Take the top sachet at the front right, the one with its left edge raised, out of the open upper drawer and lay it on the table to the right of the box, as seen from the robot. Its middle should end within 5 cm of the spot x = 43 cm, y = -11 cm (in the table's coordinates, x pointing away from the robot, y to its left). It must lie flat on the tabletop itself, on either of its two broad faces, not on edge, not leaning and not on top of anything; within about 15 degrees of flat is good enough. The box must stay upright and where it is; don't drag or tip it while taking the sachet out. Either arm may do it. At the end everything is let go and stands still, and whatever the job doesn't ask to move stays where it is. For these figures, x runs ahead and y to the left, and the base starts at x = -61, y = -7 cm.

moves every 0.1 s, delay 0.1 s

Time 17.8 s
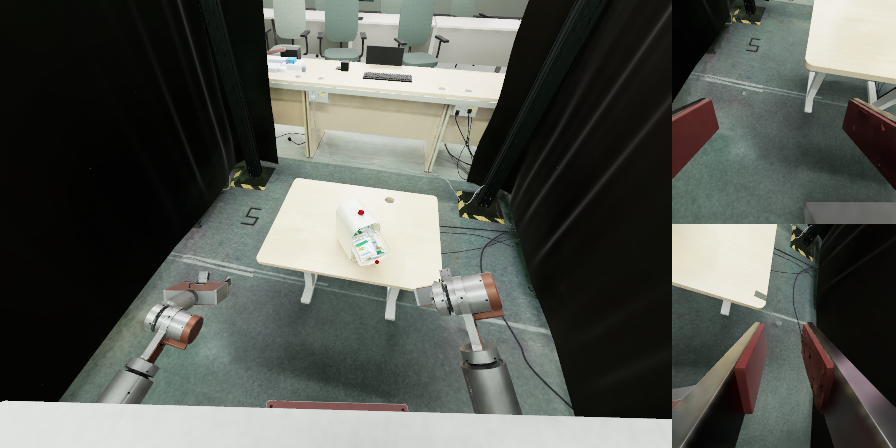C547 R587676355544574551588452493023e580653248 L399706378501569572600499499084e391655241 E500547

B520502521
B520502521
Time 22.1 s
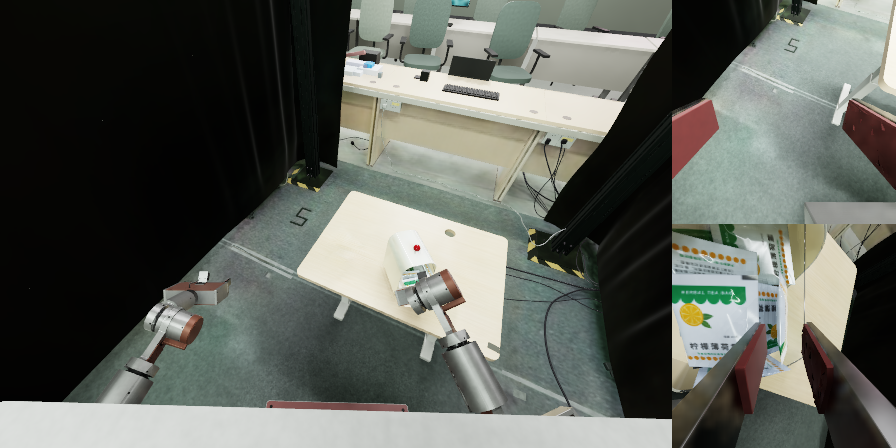C547 R579698368542574553588452497022e584653256 L399706378501569572600499499084e391655241 E500547

hold
R501502502
R501503503499499500500
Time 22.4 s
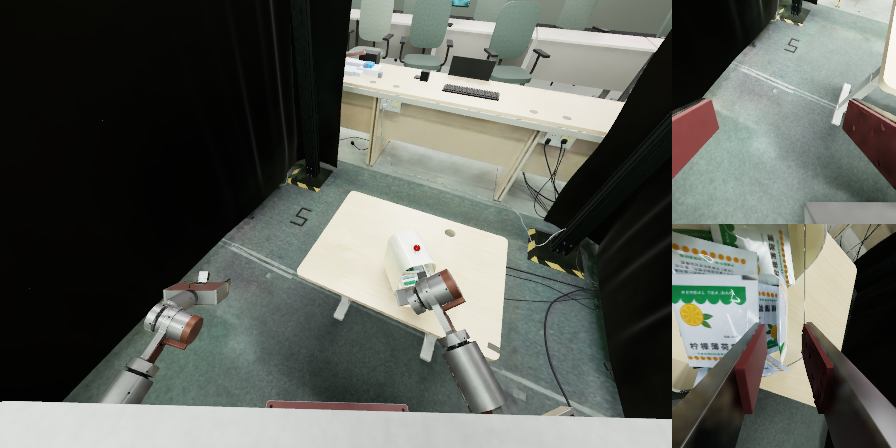C547 R579698368542574553588452497022e584653256 L399706378501569572600499499084e391655241 E500547

R503504505
R504506507499498500500
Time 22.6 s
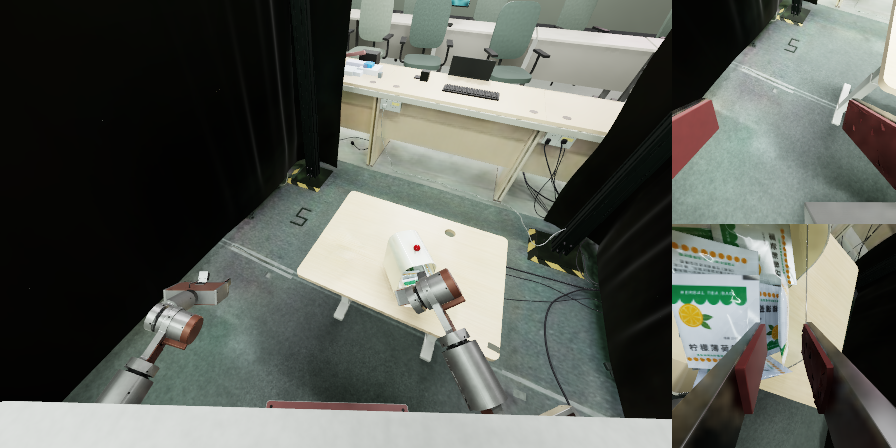C547 R579699369541574553588452498022e585653256 L399706378501569572600499499084e391655241 E500547

R504507507
R505507506
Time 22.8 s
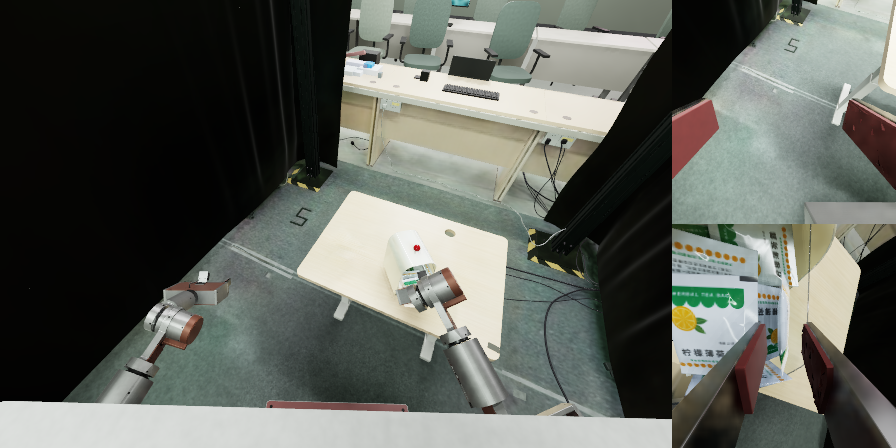C547 R580701370541575553588452500022e585653257 L399706378501569572600499499084e391655241 E500547

R505507505
R505507505
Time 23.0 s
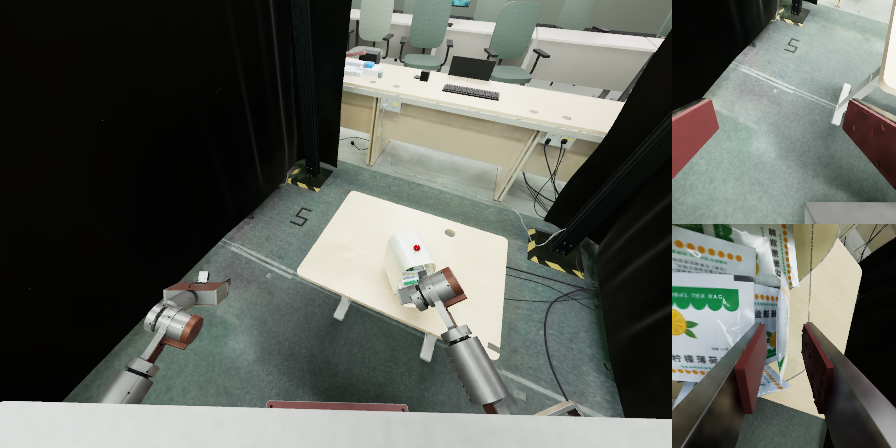C547 R581702371541575553588452500022e586653258 L399706378501569572600499499084e391655241 E500547

R504505505
R503504504
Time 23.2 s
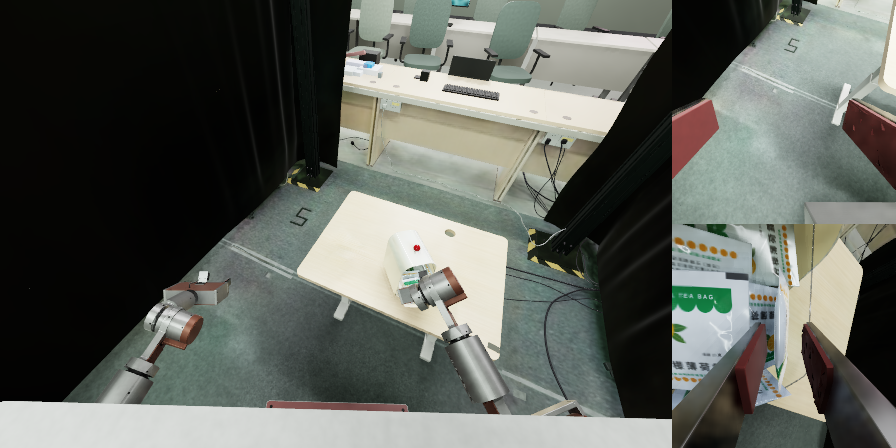C547 R582703372541575553588452500022e587652259 L399706378501569572600499499084e391655241 E500547

R501502502
hold
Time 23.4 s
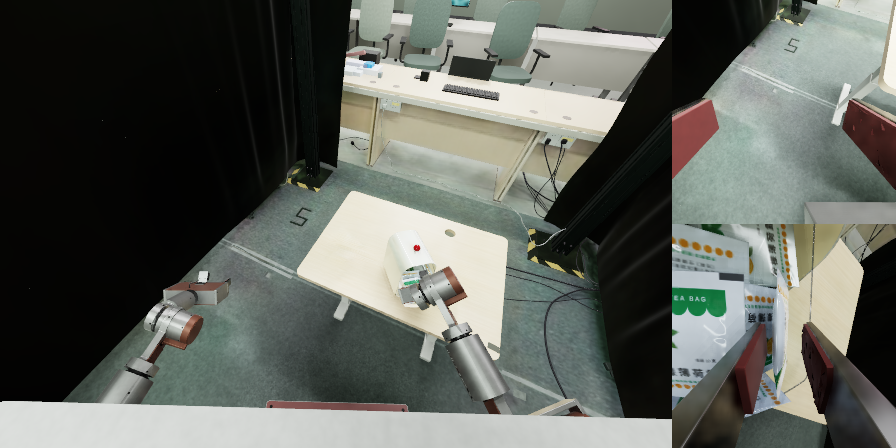C547 R583704373541575553588452500022e587652259 L399706378501569572600499499084e391655241 E500547

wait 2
R500501500500500500495
R500501500500500500495
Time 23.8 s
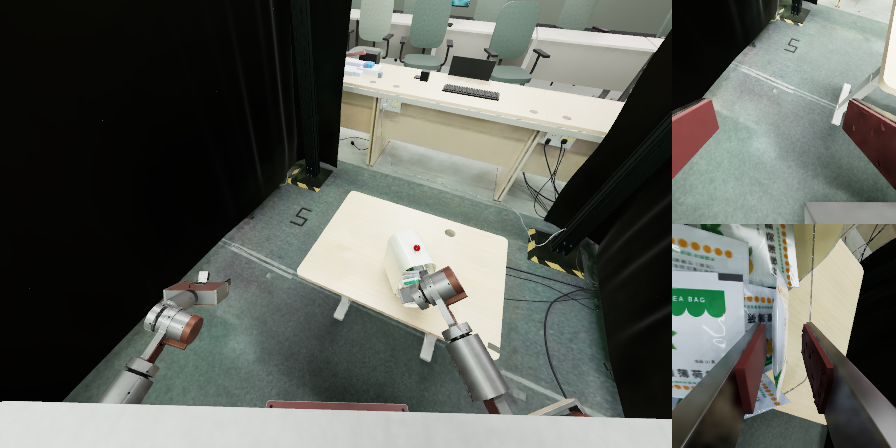C547 R583704373541575553588452500021e587652259 L399706378501569572600499499084e391655241 E500547

R500500500500500500490
R500500500500500500491
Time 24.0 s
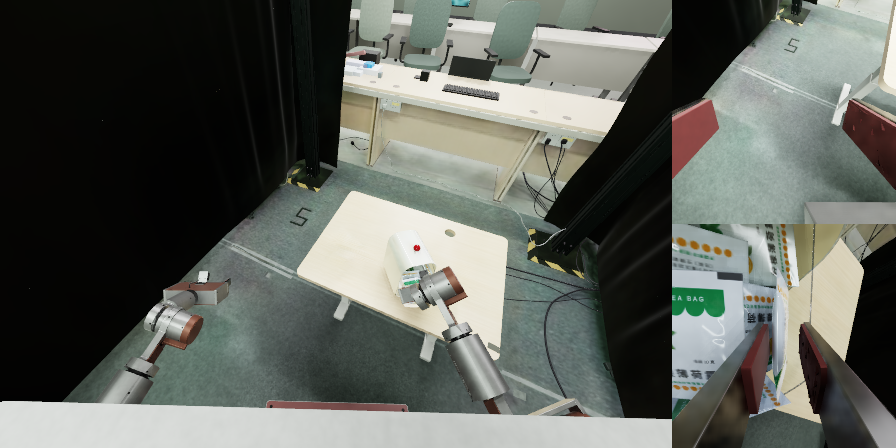C547 R583704373541575553588452500017e587652259 L399706378501569572600499499084e391655241 E500547

R500500500500500500493
R500500500500500500494
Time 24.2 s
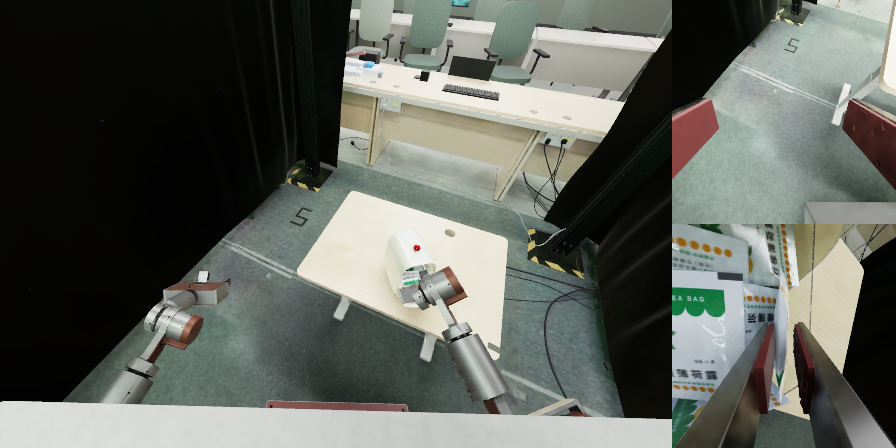C547 R583704373541575553588452500010e587652259 L399706378501569572600499499084e391655241 E500547

R500500501500500500495
R500500500500500500495
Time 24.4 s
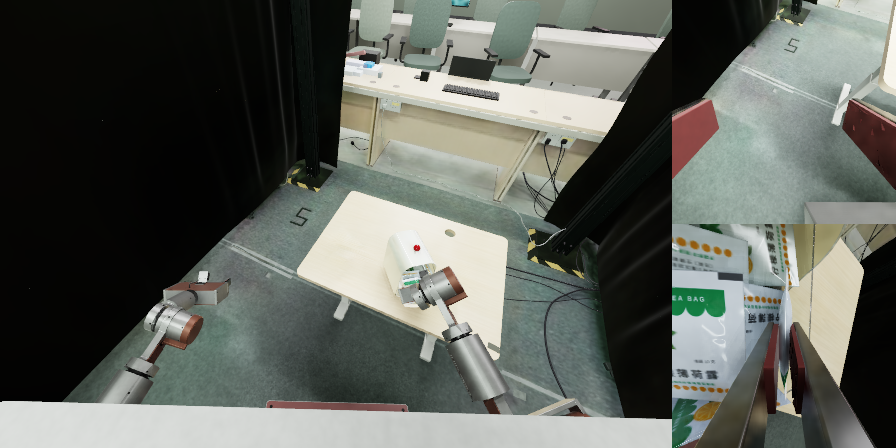C547 R583704373541575553588452500005e587652259 L399706378501569572600499499084e391655241 E500547

hold
hold
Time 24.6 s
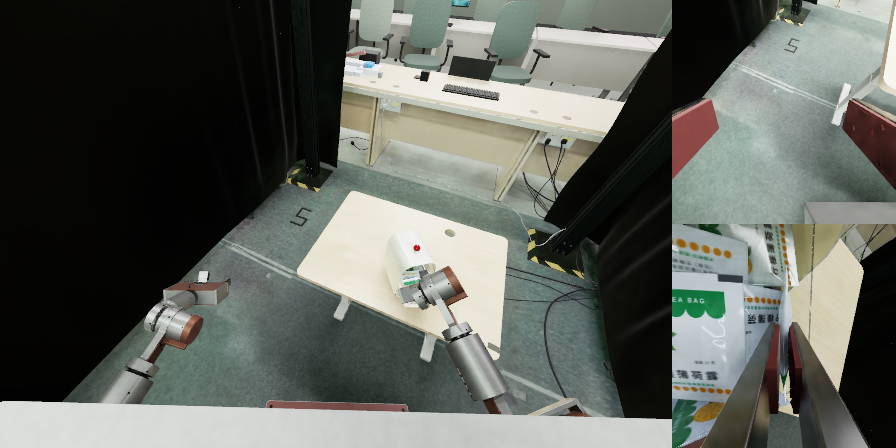C547 R583704373541575553588452500004e587652259 L399706378501569572600499499084e391655241 E500547

hold
R500500500500500500505
R499498500
R498497499
R497491497
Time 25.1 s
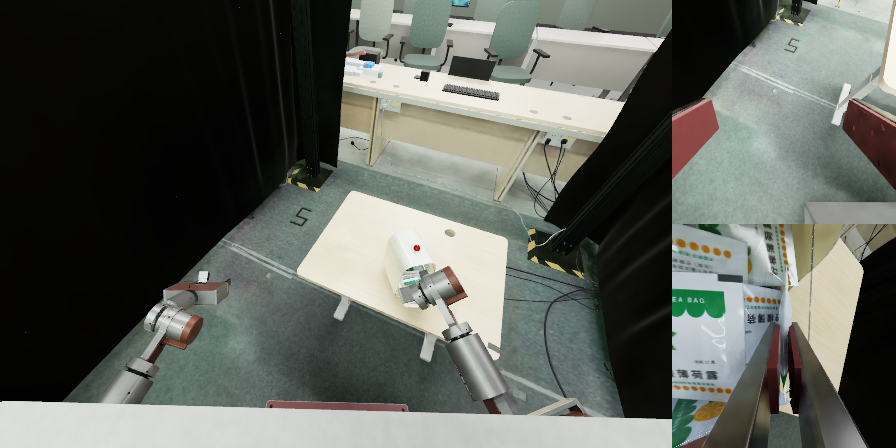C547 R583704373541575553588452500004e587652259 L399706378501569572600499499084e391655241 E500547

R496487495
R495479494
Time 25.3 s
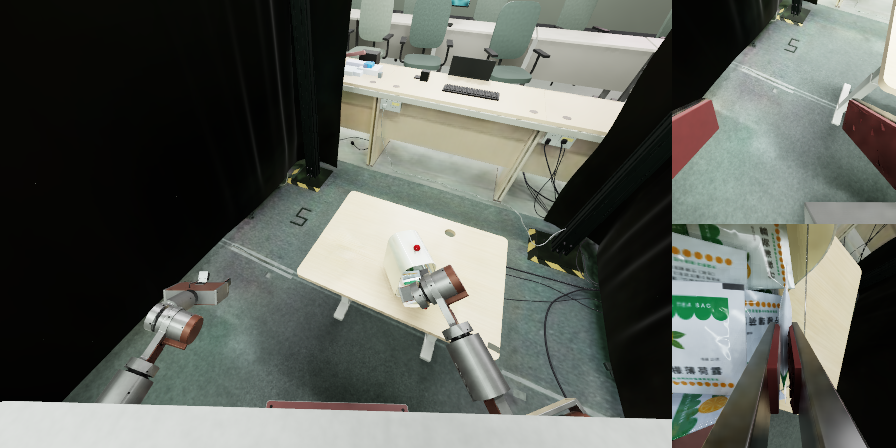C547 R582701372541575553588452500004e587652259 L399706378501569572600499499084e391655241 E500547

R495473492
R496470492
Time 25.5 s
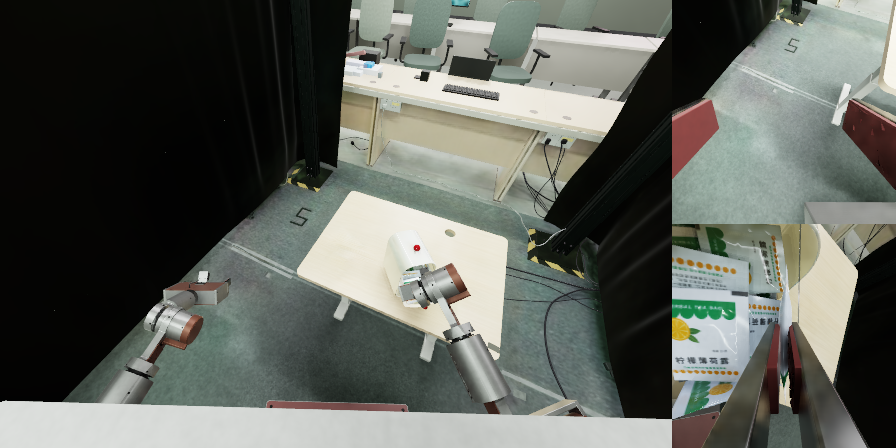C547 R581696371541575553588452500004e586652259 L399706378501569572600499499084e391655241 E500547

R496468491
R497476494
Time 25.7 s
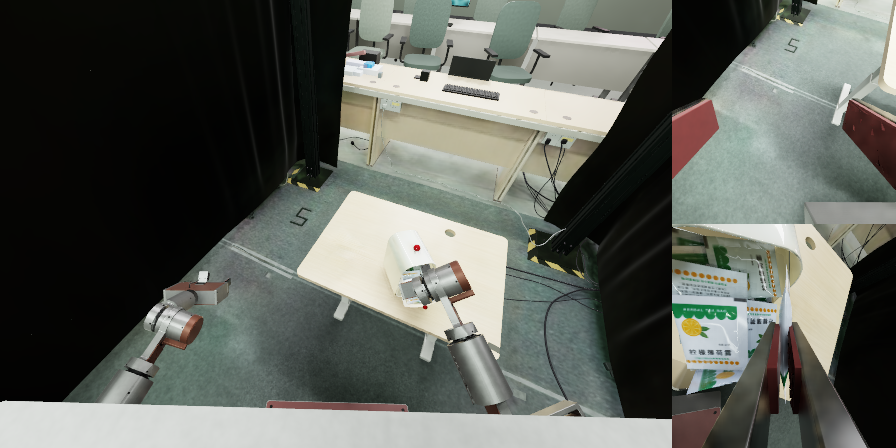C547 R580690369541575553588452500004e585652258 L399706378501569572600499499084e391655241 E500547

R498485496
R499493498
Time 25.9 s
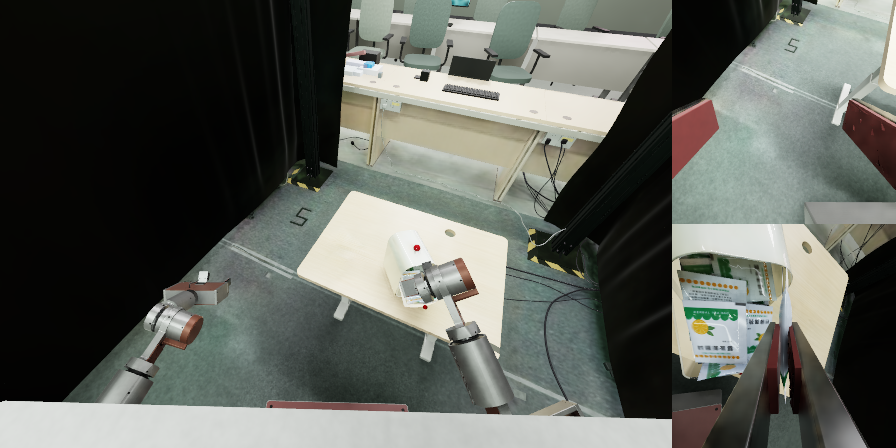C547 R580685368541575553588452500004e584652258 L399706378501569572600499499084e391655241 E500547

Re505501502
Re505501502
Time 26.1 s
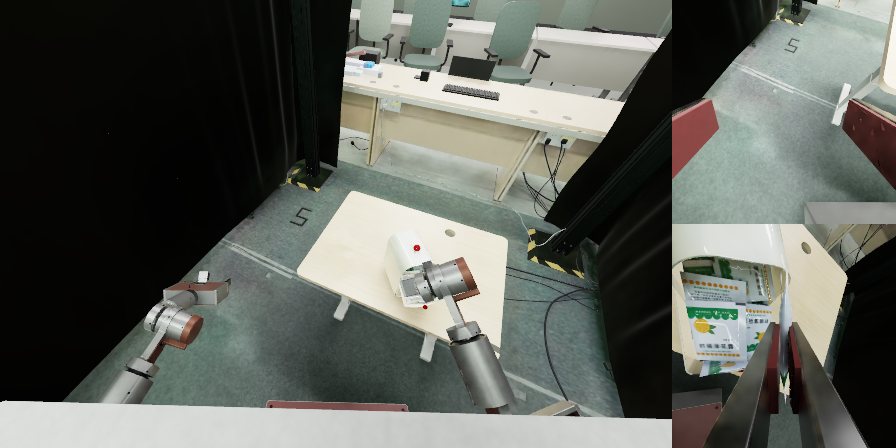C547 R579684367541575553588452500004e584652258 L399706378501569572600499499084e391655241 E500547

hold
hold
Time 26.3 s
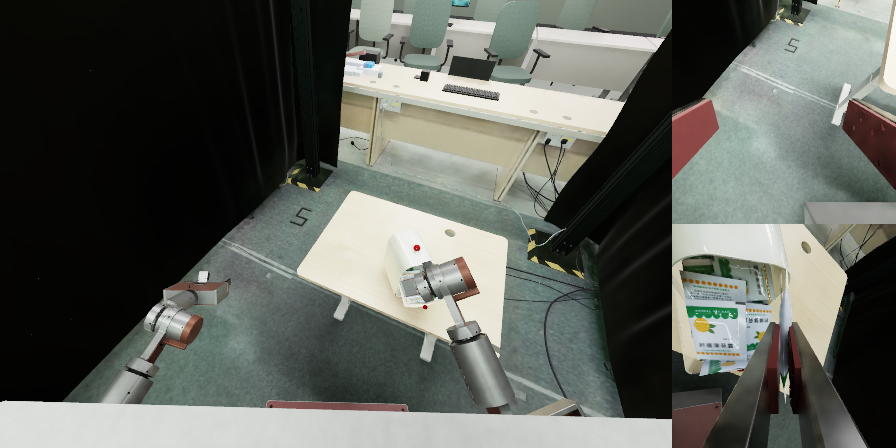C547 R580684367541575553588452500004e585652259 L399706378501569572600499499084e391655241 E500547

hold
R504500500501497499500
R508501501501495498500
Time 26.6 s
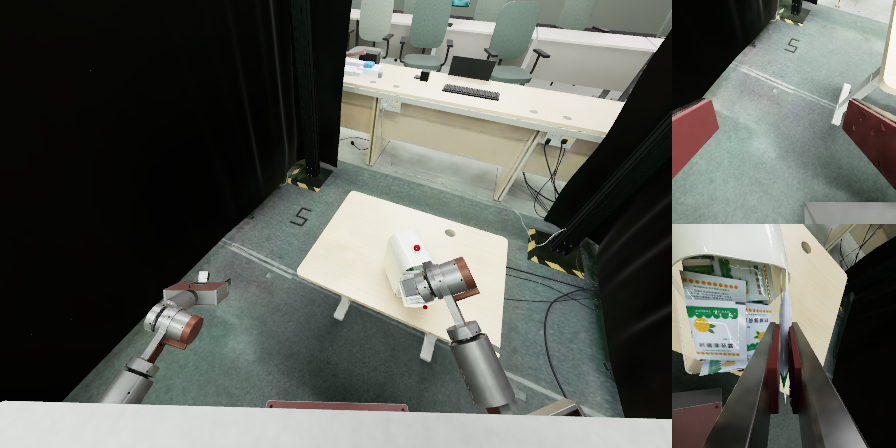C547 R580684368540574553588452500004e586652258 L399706378501569572600499499084e391655241 E500547

R518502502501489495500
R525501503502483493500
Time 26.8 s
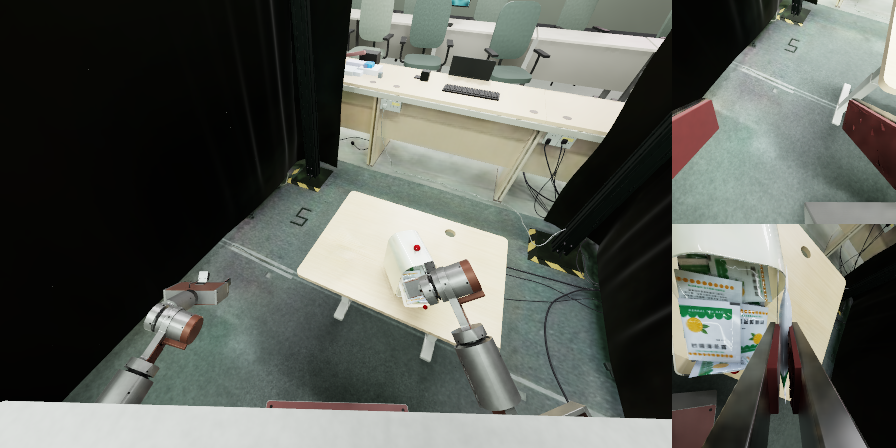C547 R582684368539573556587450505004e590653257 L399706378501569572600499499084e391655241 E500547

R533502503503479491500
R537502504503477490500
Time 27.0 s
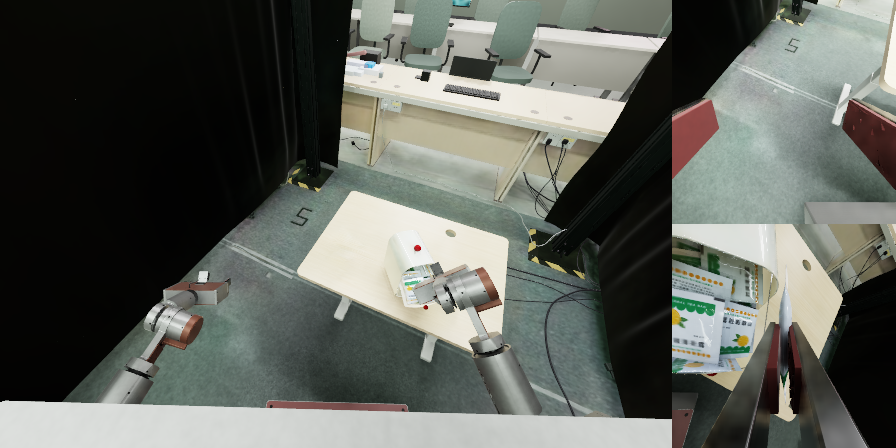C547 R588684369535570563582445516004e600654253 L399706378501569572600499499084e391655241 E500547

R540502503503476489500
R540502503503476489500
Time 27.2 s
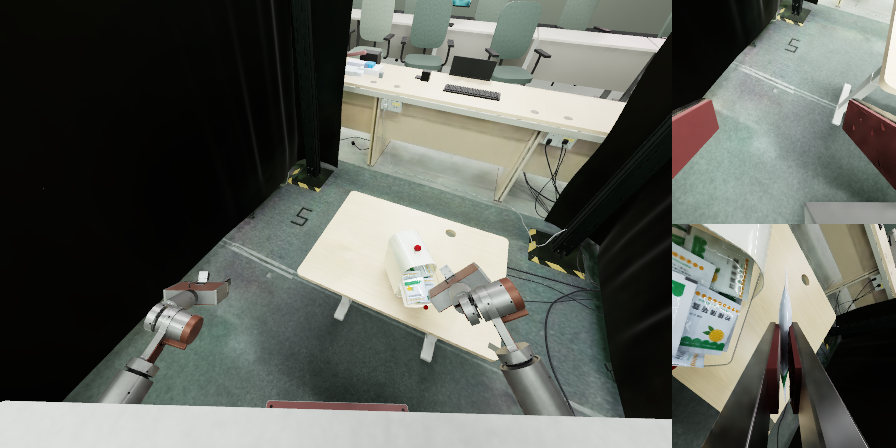C547 R595684370528566570573438529004e614654249 L399706378501569572600499499084e391655241 E500547

R539502504503476489500
R539502504503476489500
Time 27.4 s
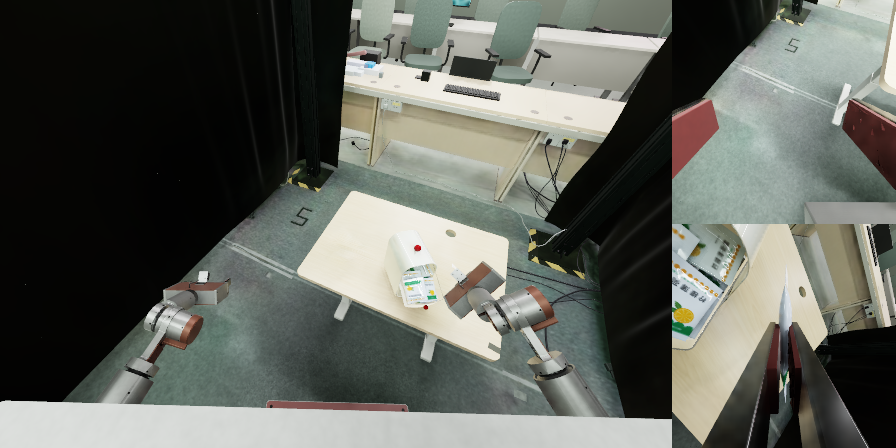C547 R603685371520563575561432540004e630651245 L399706378501569572600499499084e391655241 E500547

R533509508503477490500
R527516513503479491500
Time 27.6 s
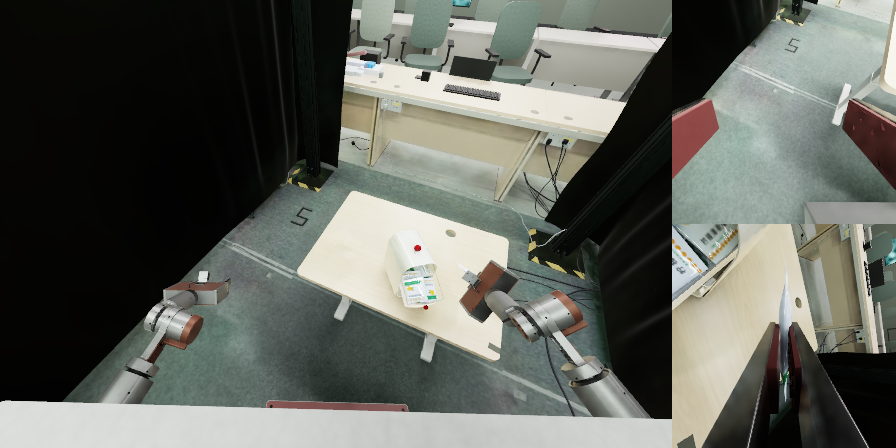C547 R610685372510560580547427549004e645645242 L399706378501569572600499499084e391655241 E500547

R515527522502483493500
R507537529502485494500
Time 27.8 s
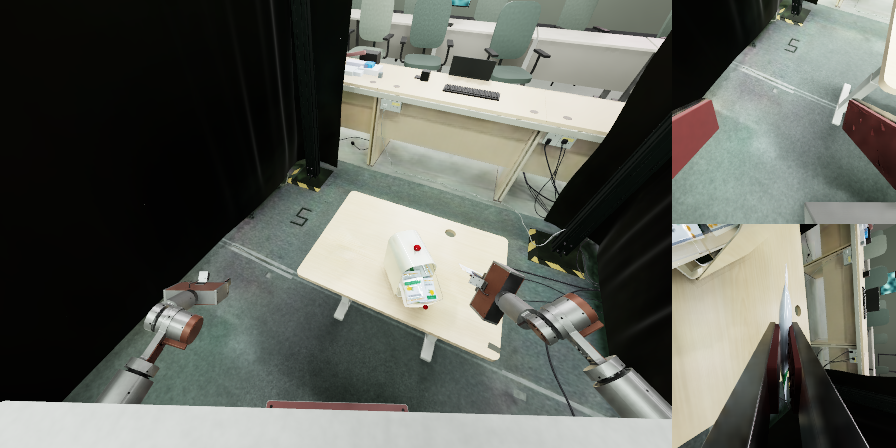C547 R615690375502558581534423554004e655640243 L399706378501569572600499499084e391655241 E500547

R497543534502486495500
R495546537502488495500
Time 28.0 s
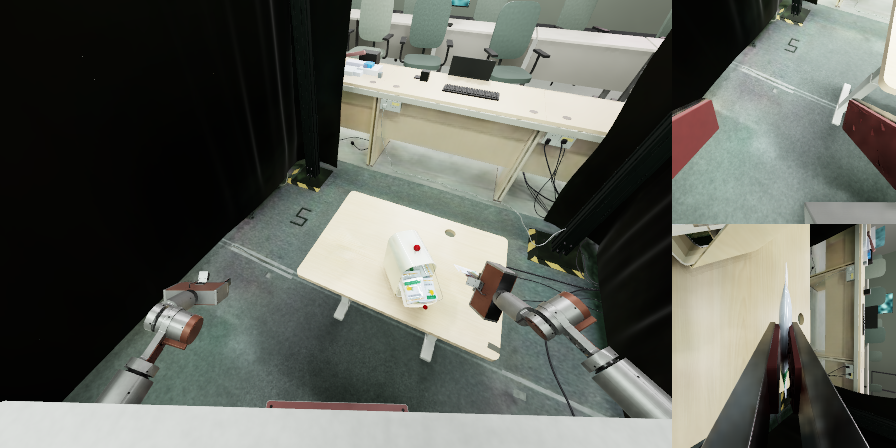C547 R615699381495557582525421557004e657638249 L399706378501569572600499499084e391655241 E500547

R491547538502488495500
R491547539502488495500
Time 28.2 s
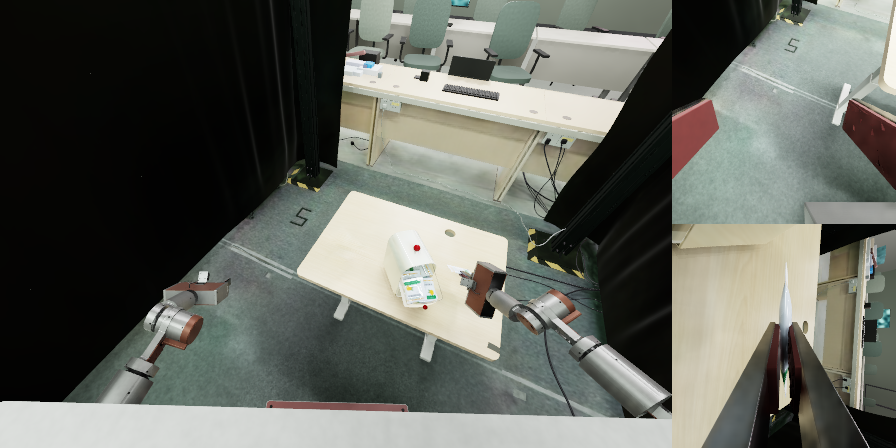C547 R614710389490557582516420558004e656637258 L399706378501569572600499499084e391655241 E500547

R492542535502489495500
R493536532502490496500
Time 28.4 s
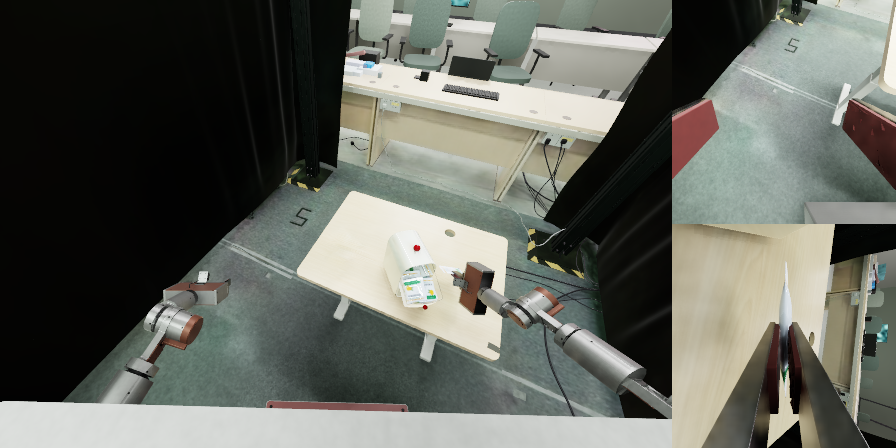C547 R613720396485557581508419558004e653635270 L399706378501569572600499499084e391655241 E500547

R493528523502496496500
R495516511 L500502500
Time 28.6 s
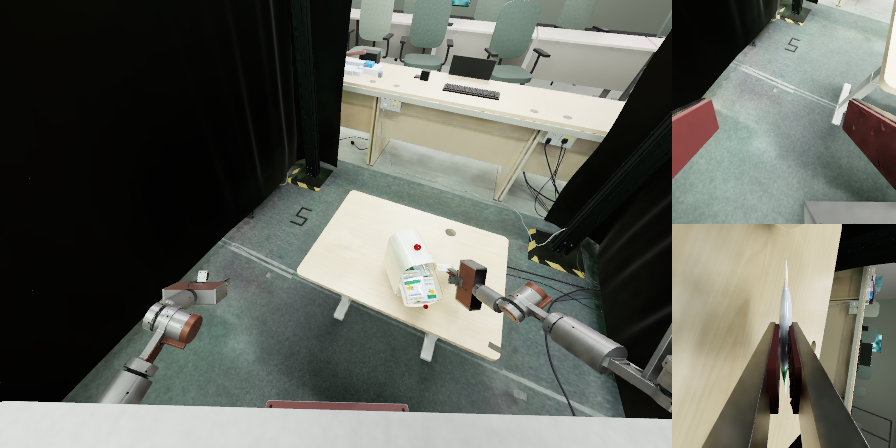C547 R612725402483555582503418557004e649633279 L399704378501569572600499499084e391655241 E500547

R497504503498496501500e518520498 Le496530503
R498510506499497500500e518530499 L500497500e495540505
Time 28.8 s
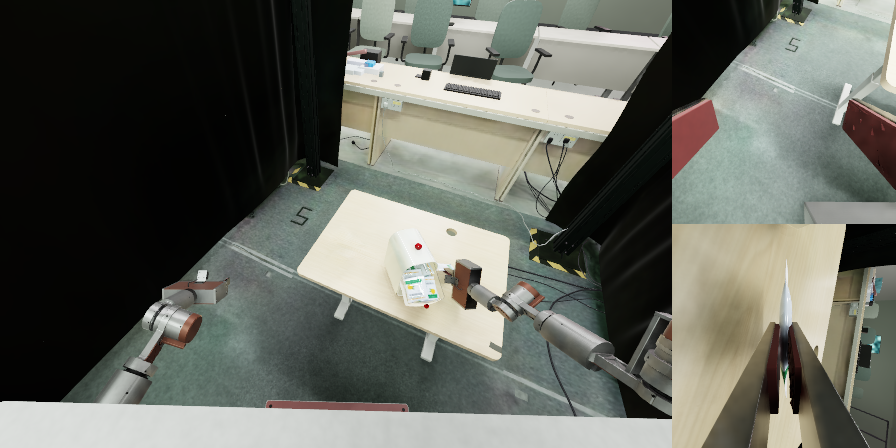C547 R610726404483555582501417556004e646634281 L399704378501569572600499499084e391655241 E500547

R501512507499497503500e520534498 Le495545506
R499511505499497503500e522533497 Le495545508
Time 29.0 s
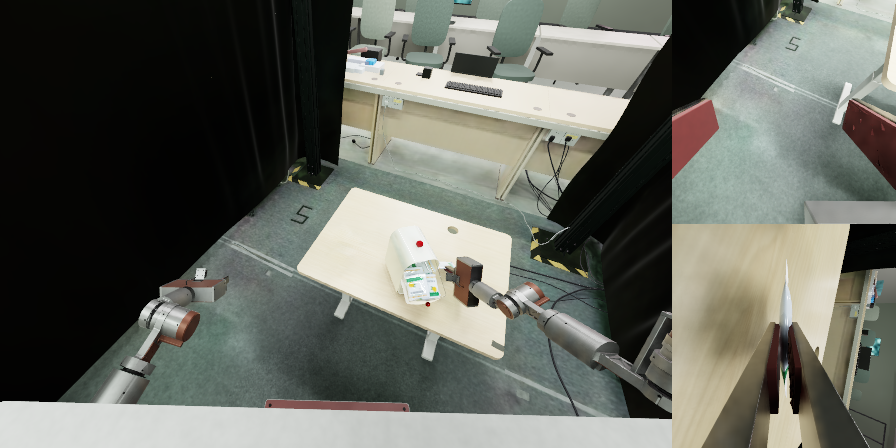C547 R610724405483556581499418557004e648633281 L399700377501570572600499499084e390655241 E500547

R501512505499498503500e514527499 L500497500e495535507
R501510504499499503500e508521499 L501493500e496525506
